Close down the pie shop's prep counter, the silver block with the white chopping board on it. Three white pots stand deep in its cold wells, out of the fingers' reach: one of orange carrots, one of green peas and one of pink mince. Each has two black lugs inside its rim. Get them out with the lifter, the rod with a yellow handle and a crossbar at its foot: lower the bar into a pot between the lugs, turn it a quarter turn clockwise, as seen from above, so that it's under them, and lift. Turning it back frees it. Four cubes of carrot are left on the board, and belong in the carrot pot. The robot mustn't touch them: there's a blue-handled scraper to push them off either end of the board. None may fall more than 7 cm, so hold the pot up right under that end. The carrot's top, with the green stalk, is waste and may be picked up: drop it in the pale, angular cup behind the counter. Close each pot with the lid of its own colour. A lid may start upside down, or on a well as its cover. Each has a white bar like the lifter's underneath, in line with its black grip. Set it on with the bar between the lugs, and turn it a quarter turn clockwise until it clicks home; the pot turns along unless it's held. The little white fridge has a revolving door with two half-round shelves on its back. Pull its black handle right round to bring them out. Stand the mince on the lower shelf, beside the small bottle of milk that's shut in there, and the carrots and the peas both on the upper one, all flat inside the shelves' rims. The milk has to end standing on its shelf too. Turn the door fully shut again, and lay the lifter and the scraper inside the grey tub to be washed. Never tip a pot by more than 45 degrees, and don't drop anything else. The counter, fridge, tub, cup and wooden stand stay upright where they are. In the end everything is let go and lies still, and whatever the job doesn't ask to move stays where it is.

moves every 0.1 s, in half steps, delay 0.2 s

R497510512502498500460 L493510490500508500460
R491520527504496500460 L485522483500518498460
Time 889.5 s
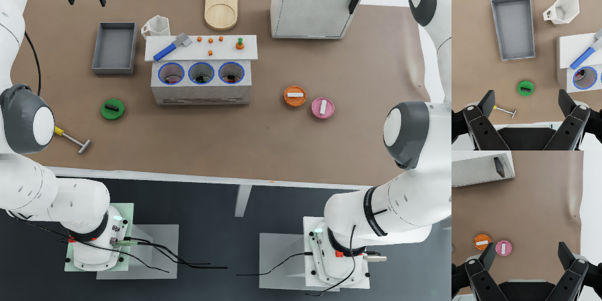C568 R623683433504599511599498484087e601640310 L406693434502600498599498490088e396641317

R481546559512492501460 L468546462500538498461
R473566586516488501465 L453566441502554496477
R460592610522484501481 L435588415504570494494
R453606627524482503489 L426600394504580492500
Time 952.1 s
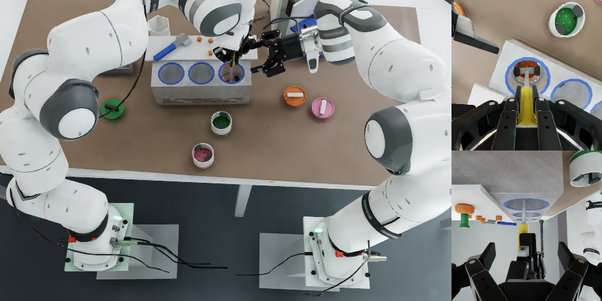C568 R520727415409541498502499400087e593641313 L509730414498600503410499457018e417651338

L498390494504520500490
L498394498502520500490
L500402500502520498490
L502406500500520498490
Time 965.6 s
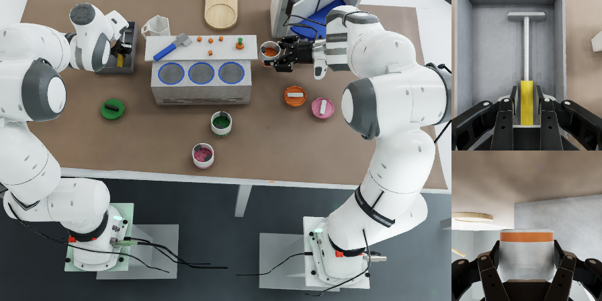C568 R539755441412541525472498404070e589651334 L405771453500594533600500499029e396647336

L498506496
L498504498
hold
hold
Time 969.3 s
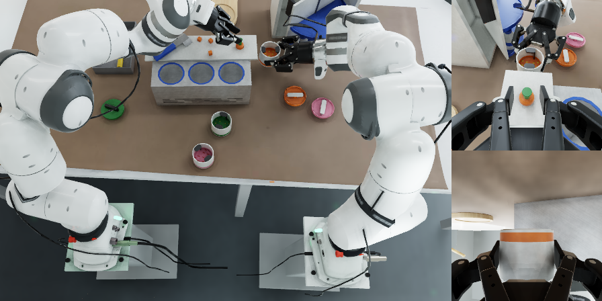C568 R539755441412541525472499404070e589651334 L515731440573568505509498400040e411650340

L512486501502504494500
L504494502
hold
hold
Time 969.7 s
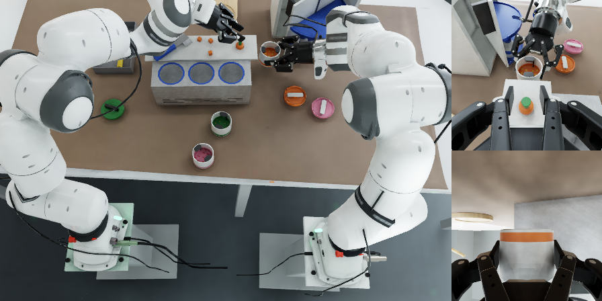C568 R539755441412541525472499404070e589651334 L517728440576565505507500400040e411650340

hold
hold
hold
hold
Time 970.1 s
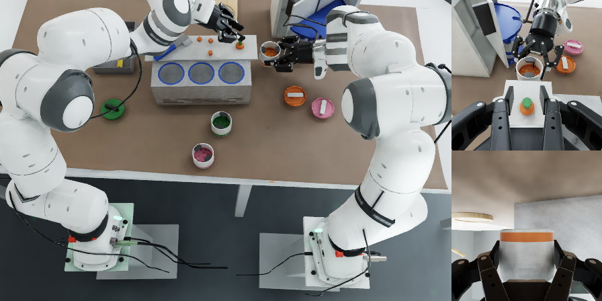C568 R539755441412541525472499404070e589651334 L517728440576564505507500400040e411650340

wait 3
R494500500 L500504498
R492500500 L500510500
R480500501 L500520500
R472500502 L500532500
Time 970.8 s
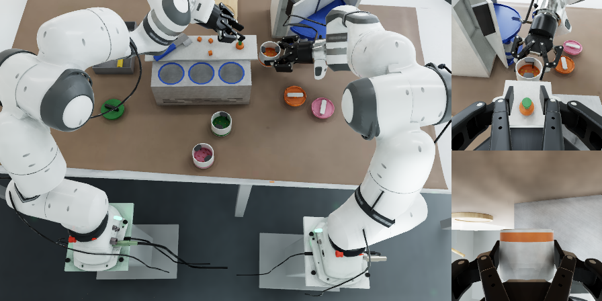C568 R539755441412541525472499404070e589651334 L517728440577564504506499400040e411651340

R464500502502502500490 L500538500
R462500504 L498542500
R466500506 L498536500
R474498507 L496530500
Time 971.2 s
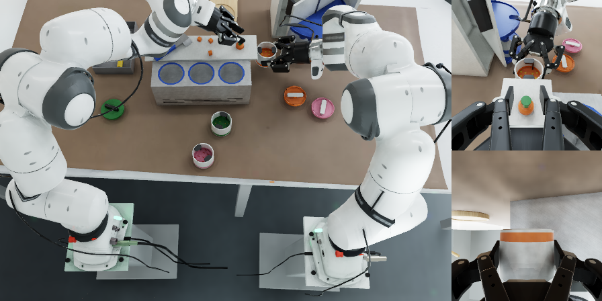C568 R535755441412541523474499403070e588651334 L518731440577564503505498400040e411652342

R484498509502506502490 L496520500
R490498509502506502490 L494512500504496502500
R495498510502506502490 L494506498504496502500
R495500510502506502490 L494506498
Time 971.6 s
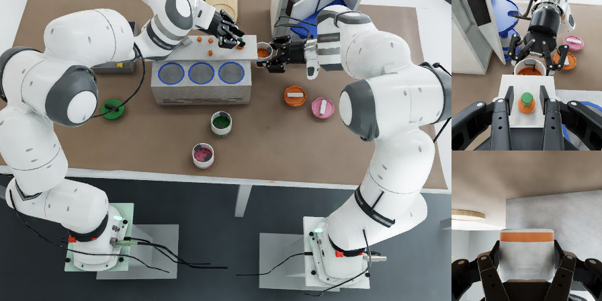C568 R532755440412541523475500403070e587651334 L518735440577564503505498400040e412653344

R495500510502506502490 L494506496502496504461
R494500508502506502490 L492506496502496504461
R494502506 L494506494502496504461
R496504502 L494502494500498502478
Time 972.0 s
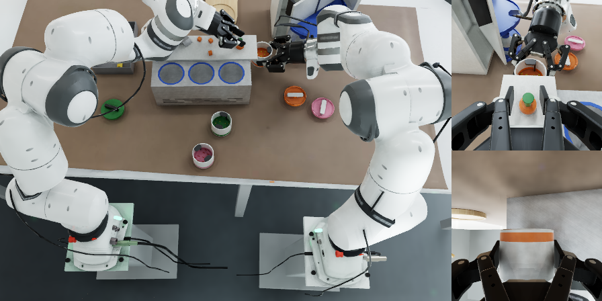C568 R532755441412541523474500403070e587651334 L518735441577563503505499400040e412653344

R500504500 L494502494500498502485
R504504500 L494502494500500502485
R504504498 L494502494500500502485
R504504498 L496502494
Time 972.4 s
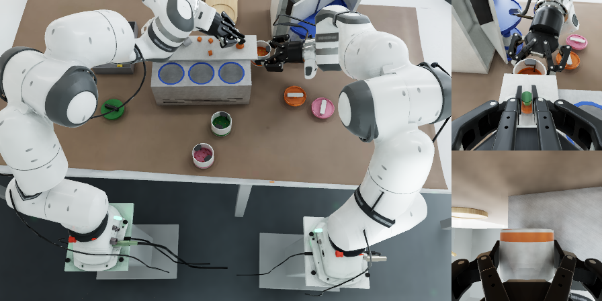C568 R531754442412540525472500404070e587651334 L518736441577564505507500400016e412653343

L496502496
hold
hold
L498488502
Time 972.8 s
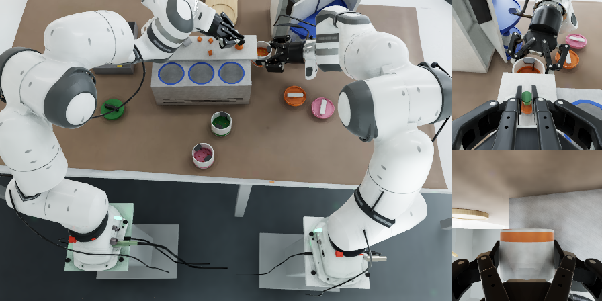C568 R531755442412541526472500404070e587651334 L517736440576564505507500400016e412652342

L496476502
L475456511496496506490
L453438521495494510490
L406438539489486523490
L367444556486482531490
L342462569484478535490
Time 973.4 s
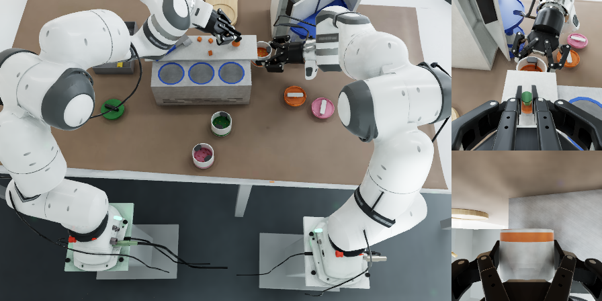C568 R531755441412541526472500404070e587651334 L513732442574567507509500400016e411651340

L334480575484476537490
L336498577486474537490
L340510579486472539490
L346520577488472537490
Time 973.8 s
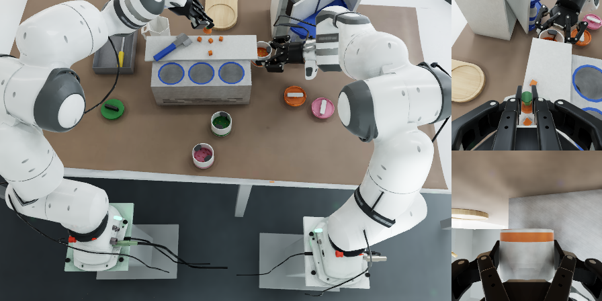C568 R531755441412541526472500404070e587651334 L488727451560579510521496402016e406648337

L348526579488470537490
L358538580490472535490
L368548579492474533490
L396564572494478528490
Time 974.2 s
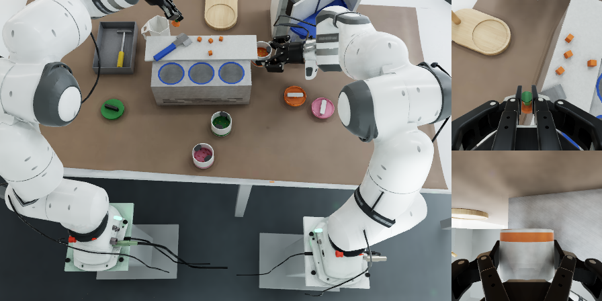C568 R531755441412540526472500404070e587651334 L462730460543590513536496407016e403648338

L417576563493482522490
L453582549495488516490
L476582541499492510490
L494566534500494508490
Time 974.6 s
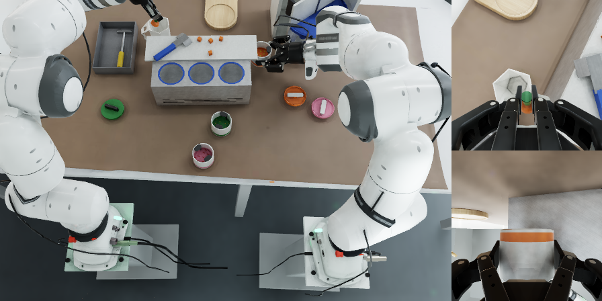C568 R531755441412540525472500404070e587651334 L445739467530594513546498411016e402651343

L498550528502496508490
L499530522502498506515
L501514518502498506515
L501504516502498506515
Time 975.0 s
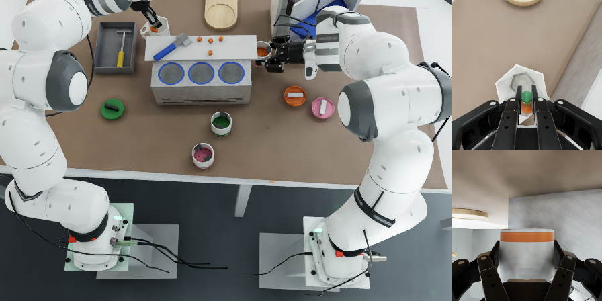C568 R531755441412540525472500404070e587651334 L443749469528595513548498412016e403654348

L501502516502500506507
L503502516
L503502516
L503502514
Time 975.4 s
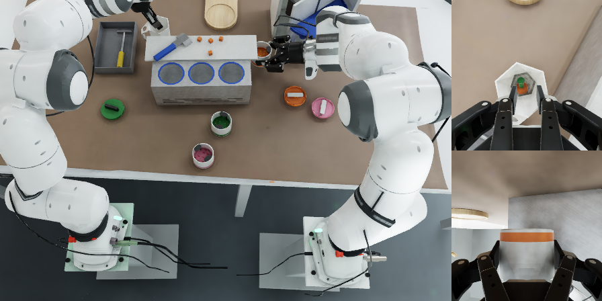C568 R531755441412540525472500404070e587651334 L443750470528595513548498412031e403654348

L503502514
L503502512
L503504510
L502504506
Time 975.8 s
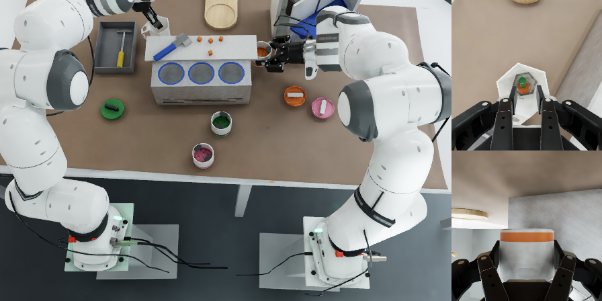C568 R531755441412540525472500404070e587651334 L443750470526596514548500412031e403654348

L502490504
L500474500
L503448486502498496513
L506428472504496494513
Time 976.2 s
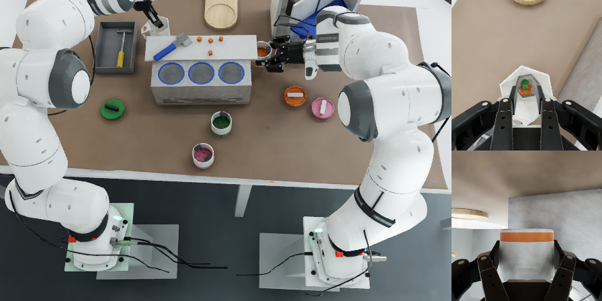C568 R531755441412540525472500404070e587651334 L443750472526596515548500413031e403655349

L515426437507492486513
L521428407513488477500
L527440372518484469500
L525452346522482465500
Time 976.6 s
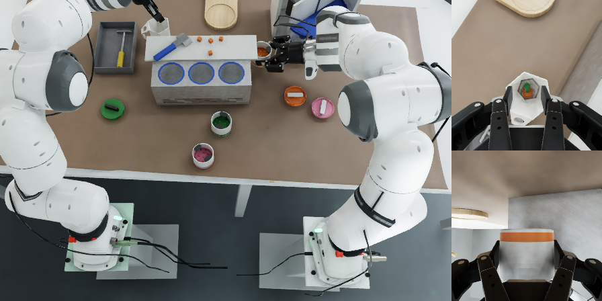C568 R531755441412540525472500404070e587651334 L444744473527595518550502413044e403654348

L522458326526482462500
L516462317528480460500
L506476329526482466500
L499490346523484473500
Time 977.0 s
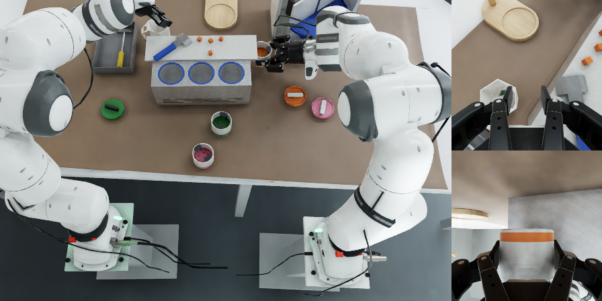C568 R531755441412540525472500404070e587651334 L454734458544584533560500420044e401644328

L492506386515490483500
L486514425510494491500
L482512457506498498500
L483508475
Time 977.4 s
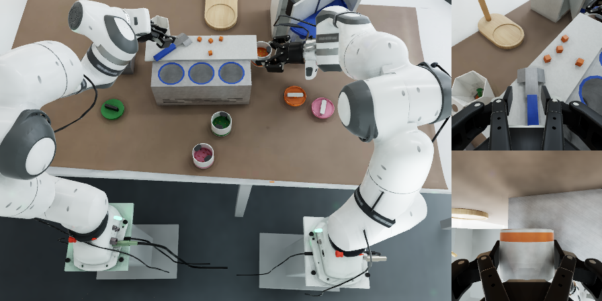C568 R531755441412540525472500404070e587651334 L457731441552573544565499424044e400640310

L485504481
L485502481
L487502481
L487502481
L487502481
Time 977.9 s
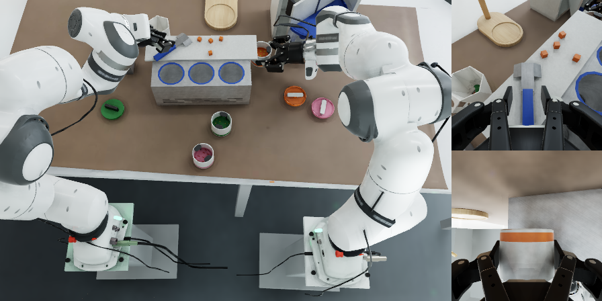C568 R531755441412540525472500404070e587651334 L457733438552572545566499425044e399639308

L491498482
L495494486
L500494492
L502496498
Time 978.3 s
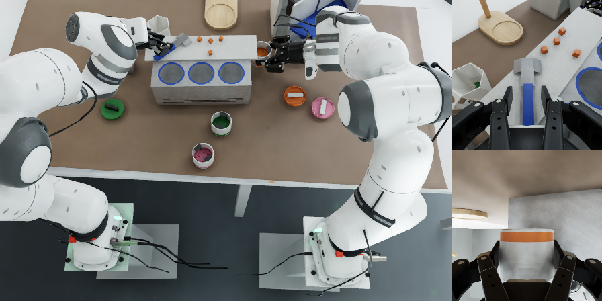C568 R531755441412540526472500404070e587651334 L455733437553572546566500425044e399639307

hold
L500504504
L500504504
L500504504
